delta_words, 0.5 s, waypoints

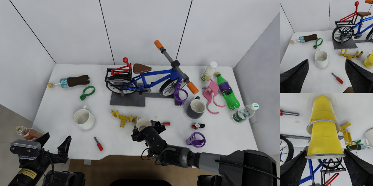R 10 711 226, -26 71 65, -94 -4 -33, 73. L -295 558 134, 13 48 87, 99 -1 -14, 74. Camera 850, -1 87 49, 100 1 0

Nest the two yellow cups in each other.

R down 12 away 1 cw 1 close 1 L away 1 cw 1 open 1
